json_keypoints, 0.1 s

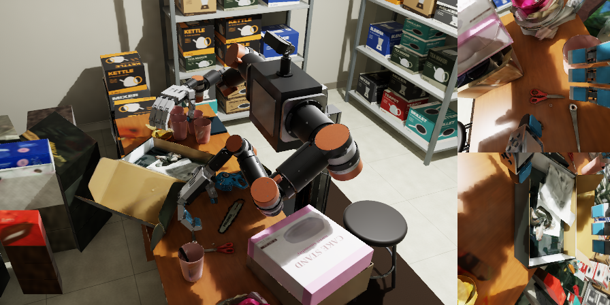R 393 -313 251, 5 15 -99, -98 -17 -7, 126, tips -101 -37 149, -153 -186 136, -124 -205 134, -97 -224 130. L 436 286 197, -54 39 -75, 81 48 -34, 69, tips -101 57 140, -116 141 143, -86 154 141, -57 167 137. Camera 786 1472 1305, -28 -78 -56, -94 34 0
{"right": {"points": [386.9, -330.3, 369.4, 464.6, -300.4, 256.2, 321.0, -324.7, 245.5], "thumb": [-101.2, -37.4, 148.6], "index": [-152.8, -186.2, 135.9], "middle": [-124.4, -204.6, 133.5], "ring": [-96.7, -224.0, 130.2]}, "left": {"points": [501.3, 239.5, 286.0, 472.0, 307.0, 181.3, 400.3, 264.8, 211.7], "thumb": [-100.9, 57.0, 140.2], "index": [-115.6, 141.4, 143.3], "middle": [-86.0, 153.9, 141.1], "ring": [-57.2, 167.4, 137.3]}}

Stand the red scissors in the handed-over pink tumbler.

{"right": {"points": [386.8, -330.1, 369.4, 465.6, -300.4, 256.3, 319.9, -325.0, 245.4], "thumb": [-101.6, -37.1, 148.7], "index": [-152.3, -185.5, 136.3], "middle": [-123.9, -203.8, 133.9], "ring": [-96.6, -223.9, 130.3]}, "left": {"points": [480.6, 267.6, 264.1, 447.6, 333.0, 157.2, 377.2, 271.0, 186.0], "thumb": [-101.1, 56.1, 140.6], "index": [-118.5, 145.9, 143.8], "middle": [-88.6, 158.4, 141.8], "ring": [-59.7, 172.0, 138.2]}}
